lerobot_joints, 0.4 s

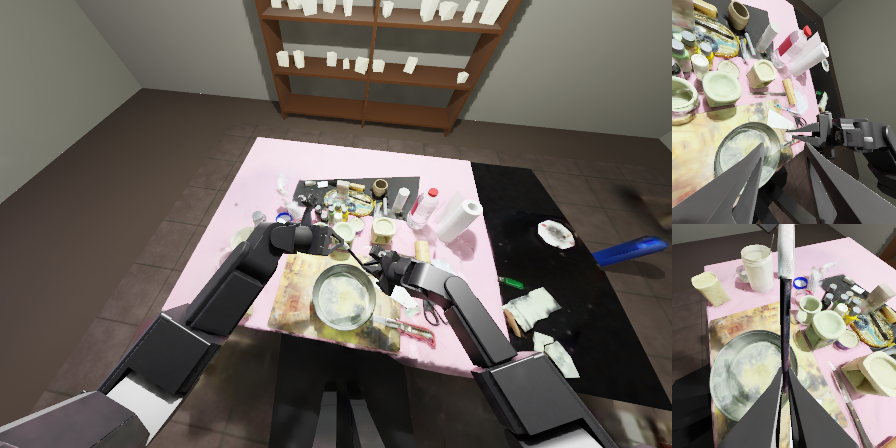R joints 9 16 16 -96 -6 42 30, 400 -65 206, 39 66 -65, 86 -51 0, 6. L joints 4 -19 -29 107 58 10 -61, 438 28 304, 23 -74 -64, -38 -67 64, 44. Torso joints 0. Base. Camera 219 24 776, 50 0 -87, 0 -100 0
{"right_j1.pos": 8.9, "right_j2.pos": 15.9, "right_j3.pos": 15.6, "right_j4.pos": -95.7, "right_j5.pos": -6.2, "right_j6.pos": 42.4, "right_j7.pos": 30.5, "right_grip.pos": 6, "left_j1.pos": 3.7, "left_j2.pos": -19.3, "left_j3.pos": -29.5, "left_j4.pos": 107.4, "left_j5.pos": 57.8, "left_j6.pos": 9.7, "left_j7.pos": -61.4, "left_grip.pos": 44, "t1.pos": 0.0, "forward.pos": 0.0, "left.pos": 0.0, "turn_left.pos": 0.0}

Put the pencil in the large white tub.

{"right_j1.pos": 8.7, "right_j2.pos": 15.7, "right_j3.pos": 15.6, "right_j4.pos": -96.0, "right_j5.pos": -6.6, "right_j6.pos": 42.4, "right_j7.pos": 31.2, "right_grip.pos": 0, "left_j1.pos": 4.1, "left_j2.pos": -18.2, "left_j3.pos": -30.4, "left_j4.pos": 105.6, "left_j5.pos": 57.0, "left_j6.pos": 9.2, "left_j7.pos": -60.5, "left_grip.pos": 44, "t1.pos": 0.0, "forward.pos": 0.0, "left.pos": -0.1, "turn_left.pos": 0.0}
